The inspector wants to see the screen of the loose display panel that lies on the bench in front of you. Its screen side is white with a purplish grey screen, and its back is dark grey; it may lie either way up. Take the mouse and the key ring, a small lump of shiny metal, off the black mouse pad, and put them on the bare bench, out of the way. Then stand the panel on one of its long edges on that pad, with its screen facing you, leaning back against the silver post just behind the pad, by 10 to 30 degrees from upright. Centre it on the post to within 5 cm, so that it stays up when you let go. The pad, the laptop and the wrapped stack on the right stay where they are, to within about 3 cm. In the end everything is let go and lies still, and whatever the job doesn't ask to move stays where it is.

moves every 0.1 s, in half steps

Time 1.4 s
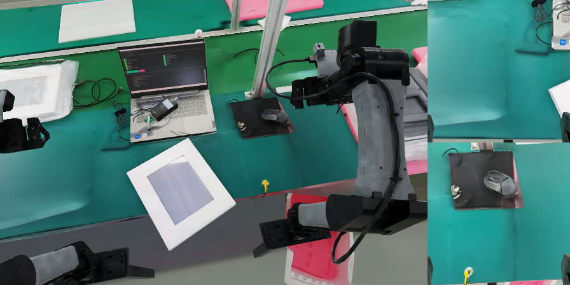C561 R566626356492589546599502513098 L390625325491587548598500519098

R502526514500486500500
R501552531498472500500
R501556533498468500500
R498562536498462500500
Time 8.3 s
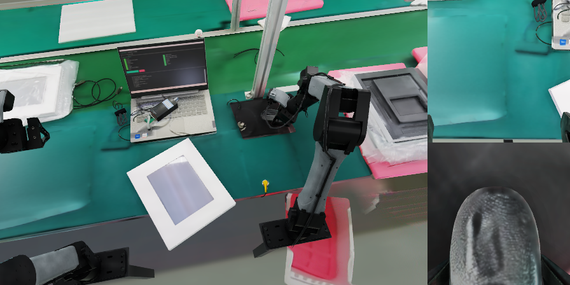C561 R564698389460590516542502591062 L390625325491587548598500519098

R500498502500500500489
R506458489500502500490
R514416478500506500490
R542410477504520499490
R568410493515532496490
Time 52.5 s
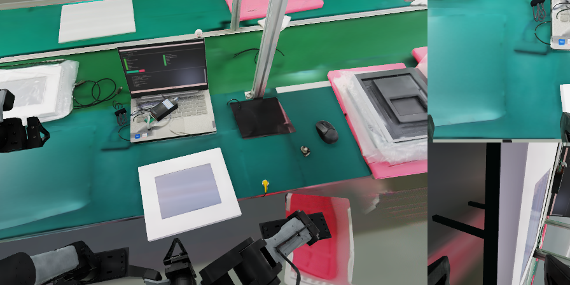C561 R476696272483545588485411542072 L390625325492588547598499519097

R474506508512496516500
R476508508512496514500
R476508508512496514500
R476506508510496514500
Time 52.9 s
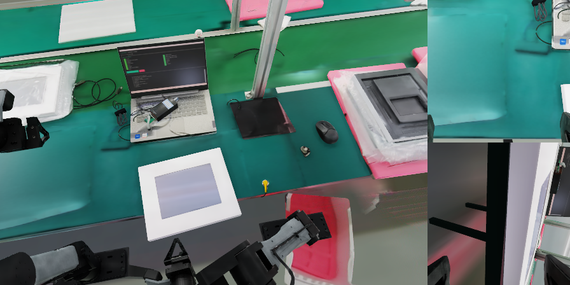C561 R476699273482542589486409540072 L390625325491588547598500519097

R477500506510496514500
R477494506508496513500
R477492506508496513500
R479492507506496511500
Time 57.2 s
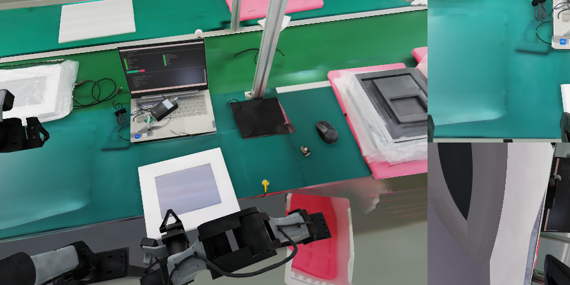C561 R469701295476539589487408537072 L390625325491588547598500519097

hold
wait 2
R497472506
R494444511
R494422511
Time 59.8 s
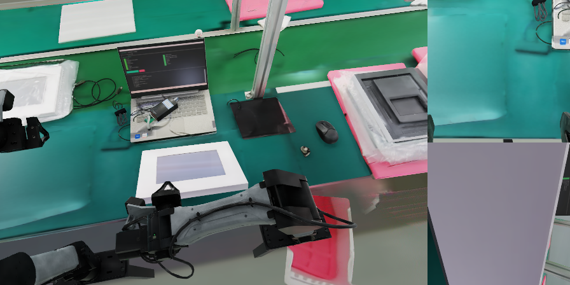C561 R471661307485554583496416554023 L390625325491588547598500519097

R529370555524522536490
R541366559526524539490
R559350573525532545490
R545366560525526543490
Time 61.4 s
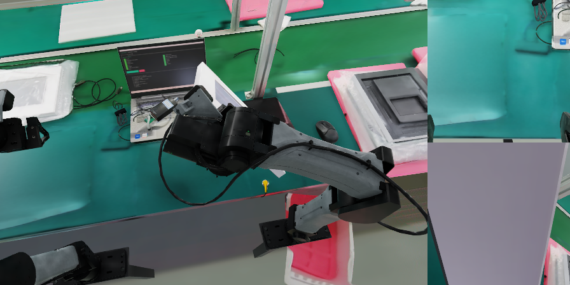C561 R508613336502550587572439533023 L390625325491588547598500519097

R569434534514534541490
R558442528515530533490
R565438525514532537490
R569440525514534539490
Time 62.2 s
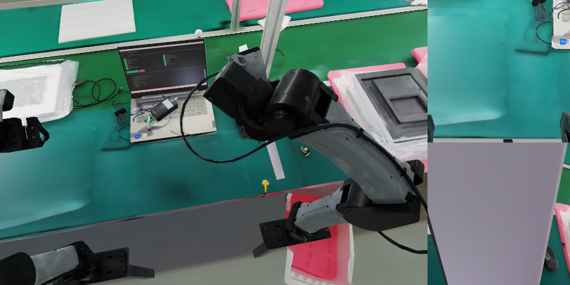C561 R527604344510558581595469510023 L390625325491588547598500519097

R559464522504540549490
R553468521504538549490
R547474522502538551490
R543476521502538551490
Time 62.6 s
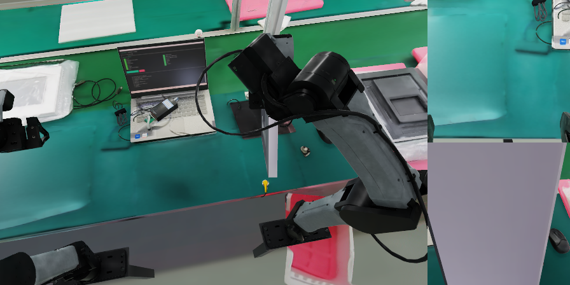C561 R535603347512563577599486496023 L390625325491588547598500519097

R539480523500538551490
R532486528499536553490
R525494532498536552490
R516502537496536552490
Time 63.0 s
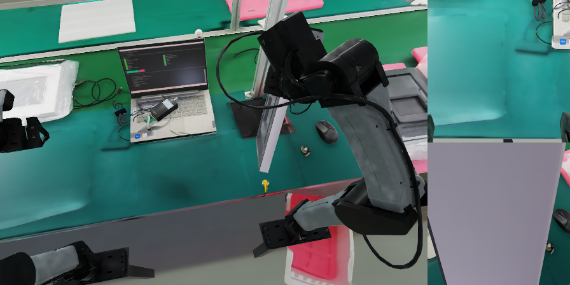C561 R544602351513570570597507475023 L390625325491588547598500519097

R509506544494536552490
R508510548493536554490
R510516550493536554490
R510518550494536552490
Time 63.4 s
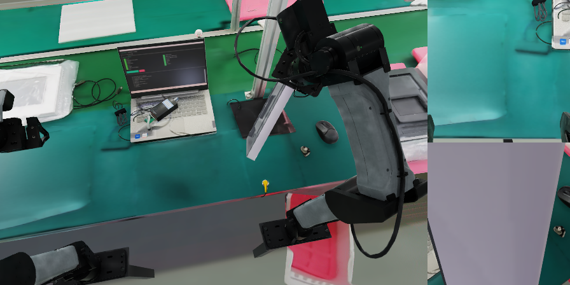C561 R550606357513578562587521456023 L390625325491588547598500519097

R510518552494536552490
R509520556495538554490
R511526555493540554490
R514528553494540552490
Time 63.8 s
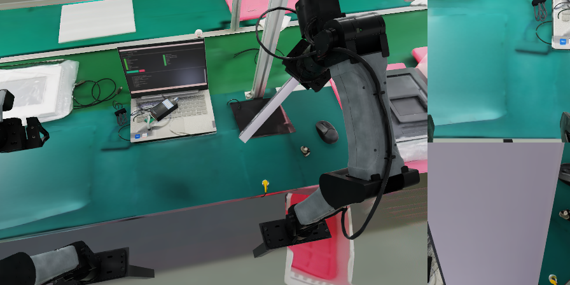C561 R557613363511585552572529437023 L390625325491588547598500519097

R514532553494540552490
R516536551494540550490
R516540549494540550490
R519546546490542549490
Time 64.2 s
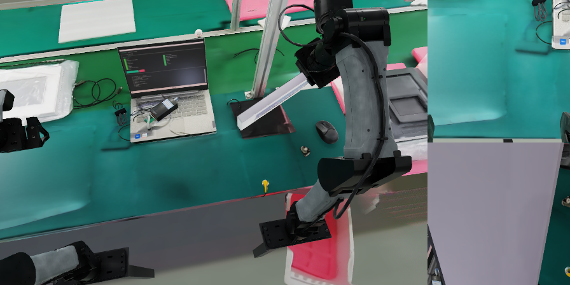C561 R566619369508589544552534422023 L390625325491588547598500519097

R516556541488540547490
R510556538487538544490
R499548530491532541490
R490542527494526537490
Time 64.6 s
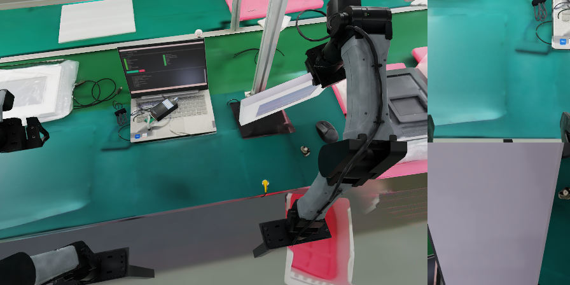C561 R573627373506593535534531411023 L390625325491588547598500519097

R484538524494520534490
R482536523495518530490
R480534523495516528490
R478530521497516528490
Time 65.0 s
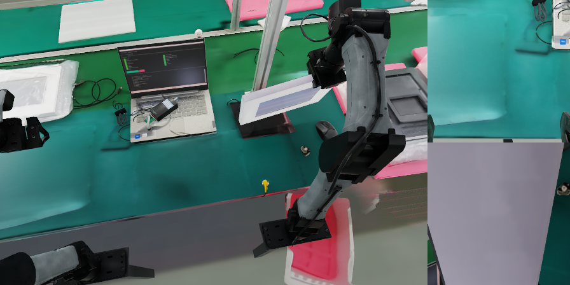C561 R575631374505595531527529408023 L390625325491588547598500519097

R478528521500514526490
R478526521500514526490
R477526518498514526490
R477526518498514526490
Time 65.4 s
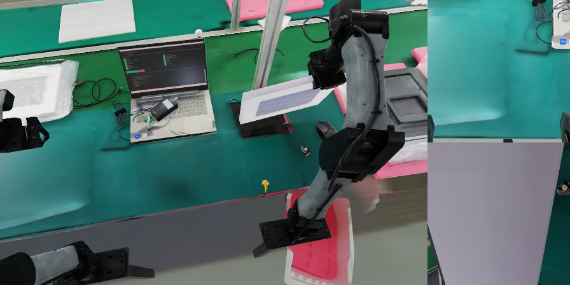C561 R576634375504595530523528407023 L390625325491588547598500519097

R475522516500512526490
R473516516500510524490
R471512516502508523490
R469510515502506523490
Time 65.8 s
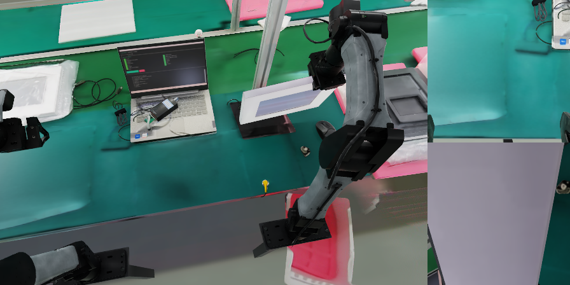C561 R577635376504596528521527406023 L390625325491588547598500519097

R469508513502506523490
R469508513502506523490
R471508514503506521490
R476506508501504516490
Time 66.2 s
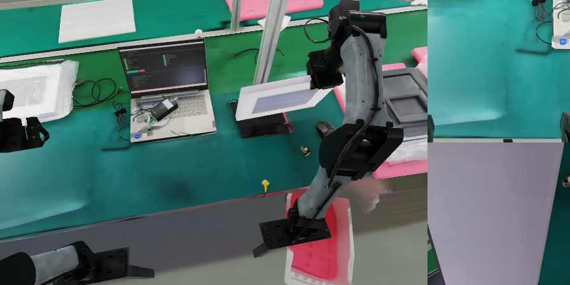C561 R575636377500596529517529406023 L390625325491588547598500519098

R481504503500502512490
R486502500501500508490
R492502501
R496500499
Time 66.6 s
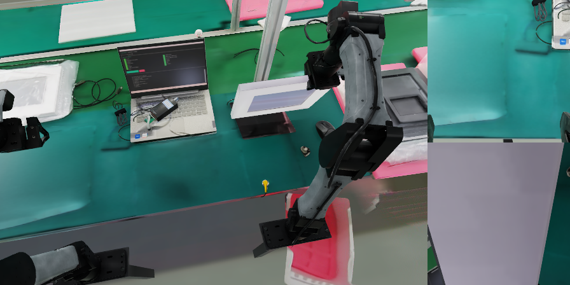C561 R573637377496596529515529406023 L390625325491588547598500519098

R498496500
R500496500
R500496500
R500520502500498500490
R500540502498498500490
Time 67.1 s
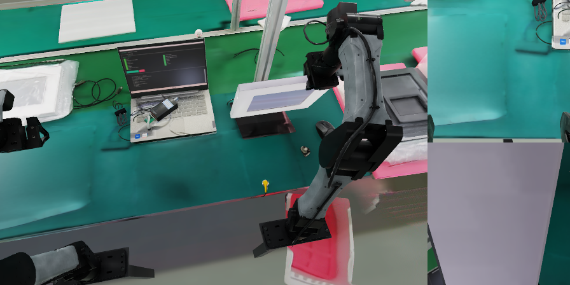C561 R573639379495596529515530406023 L390625325491588547598500519098

R499536496
R500522488
R499512492
R499498492507498497490
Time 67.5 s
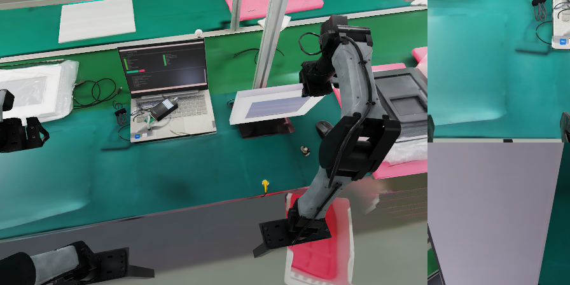C561 R573647379495596526514526405023 L390625325491588547598500519098

R500494488
R500492488507498497490
R499494492507498497490
R500490490
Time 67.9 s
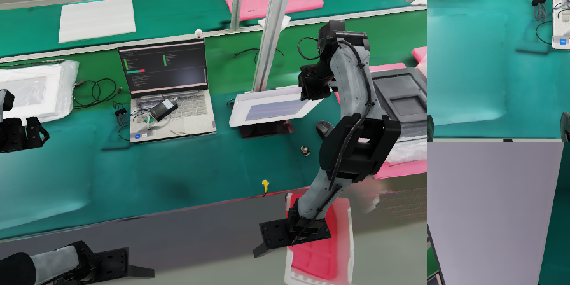C561 R573651379495597526514526405023 L390625325491588547598500519098

R500490490
R501494492
R501500492
R501506494
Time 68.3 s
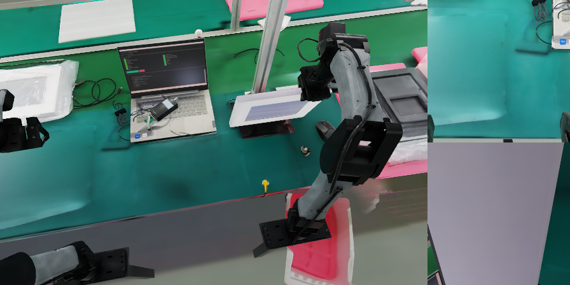C561 R573651378495596527515527405023 L390625325491588547598500519098

R501506494
R501506496
R500504498
R500504498
R502504498
R502504498
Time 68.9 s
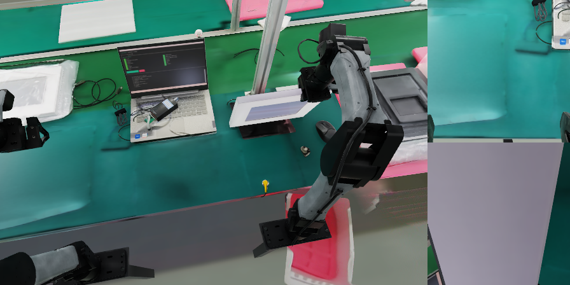C561 R573651378495596528515529405023 L390625325491588547598500519098

R502504498
R502504498
R504504499
R504504499
R502504498
R502504500
R504504501
R504504499
R502504500
R502502500
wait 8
R502502500500500500514
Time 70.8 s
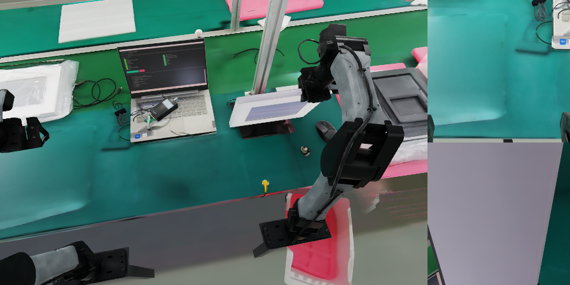C561 R573651378495596529515529406023 L390625325491588547598500519098

R502502500500502500506
hold
R501502496
R501502496
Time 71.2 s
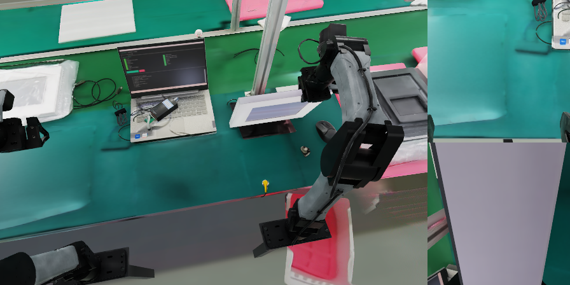C561 R574651378495596529515530406029 L390625325491588547598500519098

R500504498
hold
R495498519502498500507
R491492541506498501507
R490488563512500502513
R486486575516500503509
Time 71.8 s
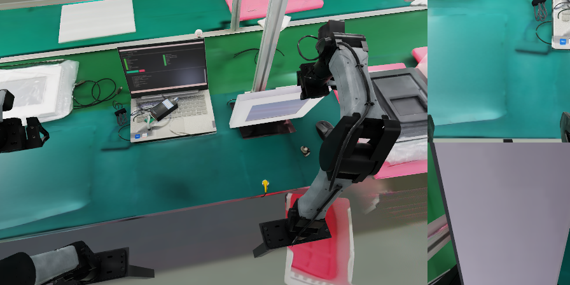C561 R574651384496595532514532406042 L390625325491588547598500519098

R481488576518498503513
R479490576517498505509
R480492574517498505514
R479492576517498505510
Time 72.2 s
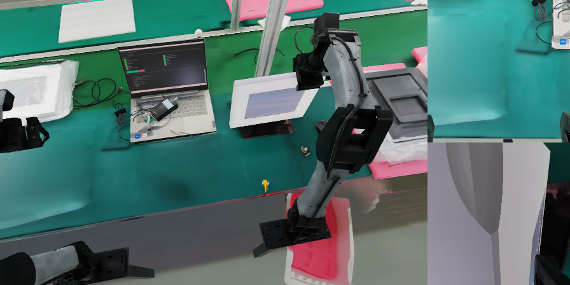C561 R572650396495591541514541410059 L390625325491588547598500519098

R478494569515498507515
R480494560513498506510
R480494549513496506505
R481494541512496504506
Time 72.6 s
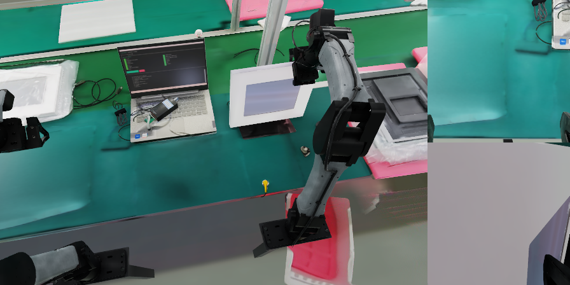C561 R571651404494588546513547412071 L390625325491588547598500519098

R482494536510496504506
R485496532508496503500
R486496526508498503500
R486496524506498503505
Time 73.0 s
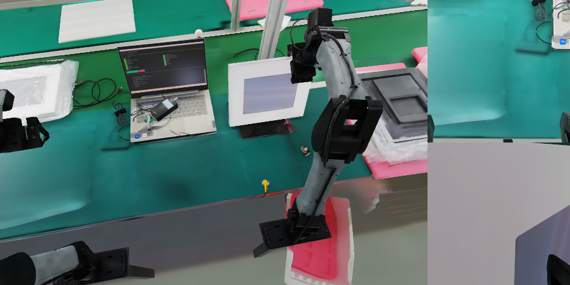C561 R570651409494586551513551415078 L390625325491588547598500519098

R486496522506498503505
R486498522506496503500
R489498520506496503500
R490496514
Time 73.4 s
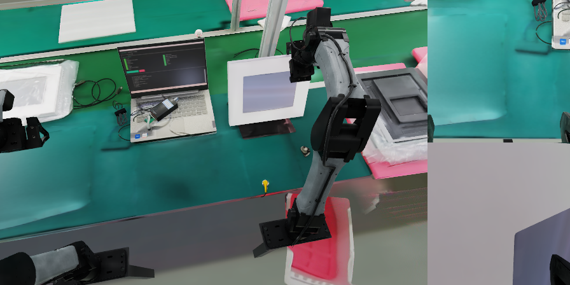C561 R570651411493585553513553416081 L390625325491588547598500519098

R488496510
R489496508
R489496506
R489498506
R489498506
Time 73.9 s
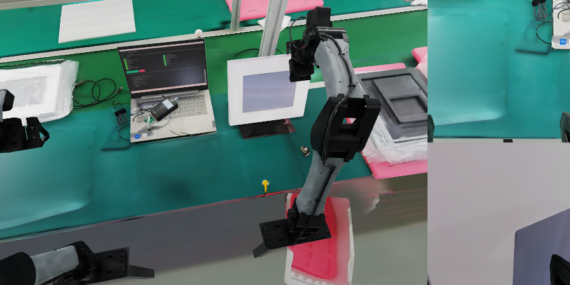C561 R569651412493584553513554417081 L390625325491588547598500519098

R491498505
R493498503
hold
hold
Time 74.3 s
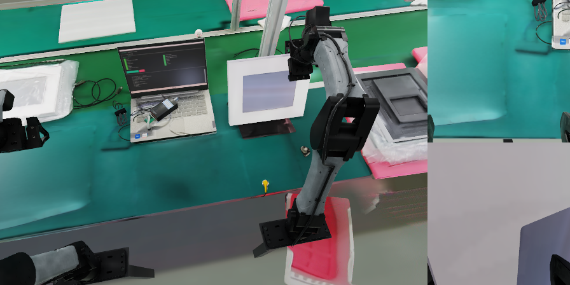C561 R568651412492584554513554417081 L390625325491588547598500519098

hold
hold
R500500500500500500515
R500500500500500500515
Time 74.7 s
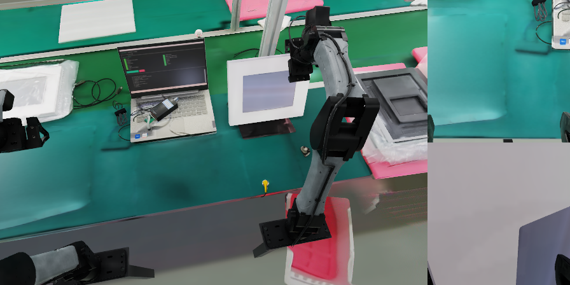C561 R568651412492584553513554417089 L390625325491588547598500519098

R500500500500500500507
hold
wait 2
R501468492
R502436486
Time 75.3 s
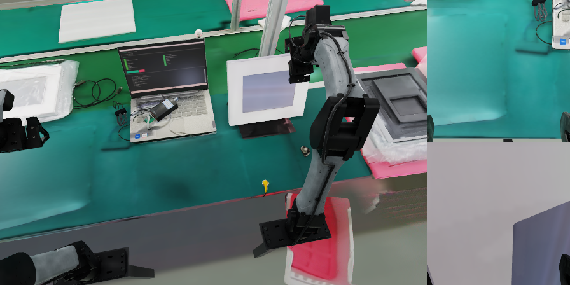C561 R568649411492585551513552416096 L390625325491588547598500519098

R504408474
R508400465506500499500
R511426457
R512442461508500499500
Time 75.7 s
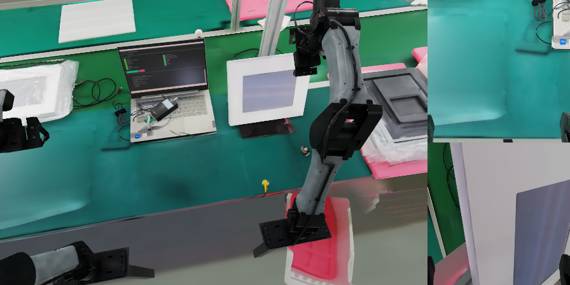C561 R568638406491586551513551415096 L390625325491588547598500519098

R512454461506500499500
R513456458506500499500
R515464460
R516472464
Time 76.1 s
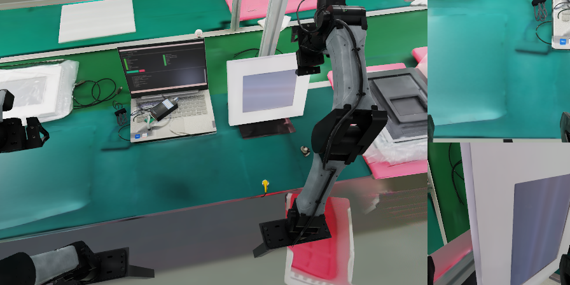C561 R568633403491585553514553417096 L390625325491588547598500519098

R518480466
R518484466
R518484466
R518482466
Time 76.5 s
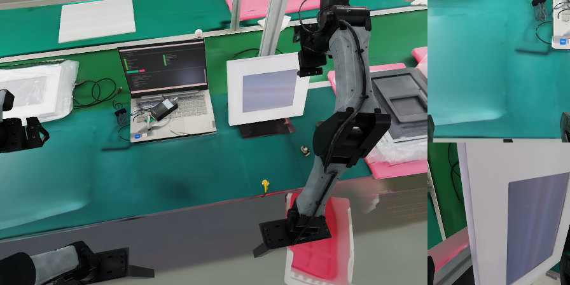C561 R568632400491585552514553417096 L390625325491588547598500519098

R517482472
R516486476
R513490480
R513490480
R515492482
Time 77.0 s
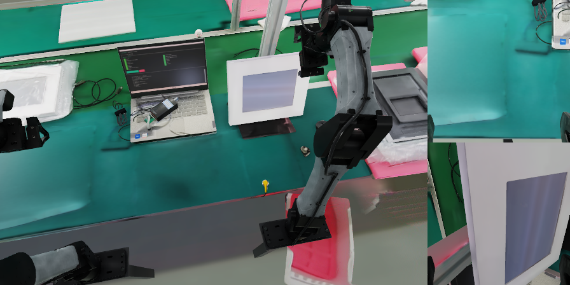C561 R568631399491585552514553417096 L390625325491588547598500519098

R513490482
R510490486
R506494491
R503500496
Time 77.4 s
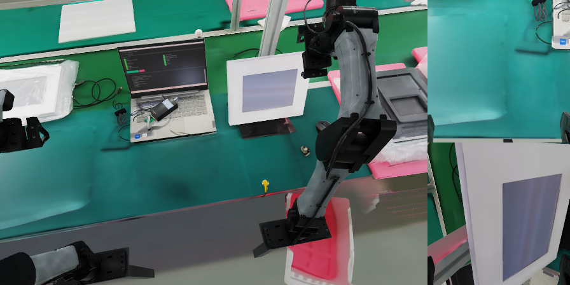C561 R570629397491584553514554417096 L390625325491588547598500519098

R502504500
R502504502
hold
hold
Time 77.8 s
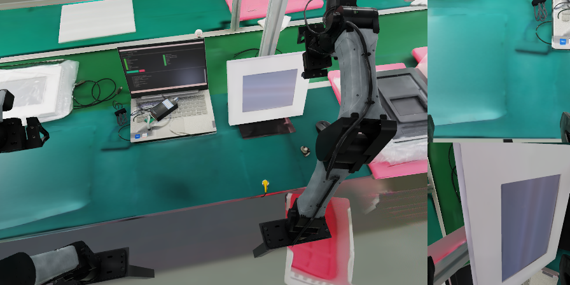C561 R570629396491584553514554417096 L390625325491588547598500519098

hold
hold
hold
hold
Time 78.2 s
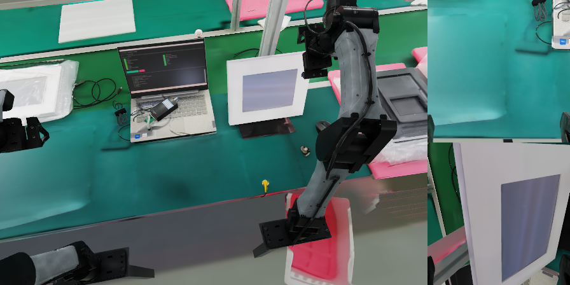C561 R570629396491584553514554417096 L390625325491588547598500519098

hold
hold
hold
hold
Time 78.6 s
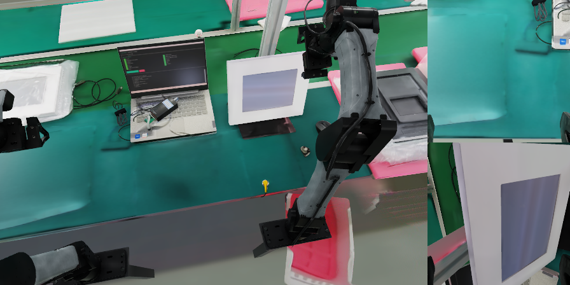C561 R570629396491584553514554417096 L390625325491588547598500519098

hold
hold
hold
hold
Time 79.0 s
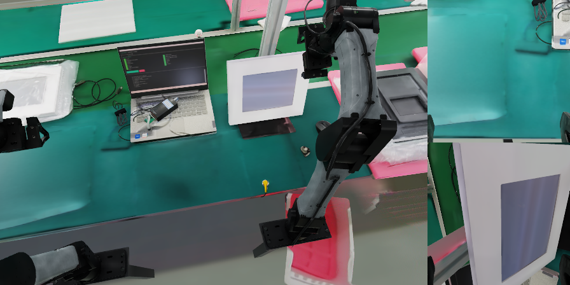C561 R570629396491584553514554417096 L390625325491588547598500519098

done
